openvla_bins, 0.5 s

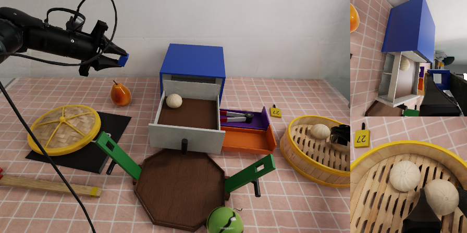R 492 71 605, 11 26 96, 95 25 -18, 48. L -147 -155 546, 72 5 69, 54 -66 -52, 27. Camera 510, 1 -74 -67

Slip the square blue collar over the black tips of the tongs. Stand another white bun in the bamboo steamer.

128 126 126 128 129 128 146 128 128 128 128 128 128 57
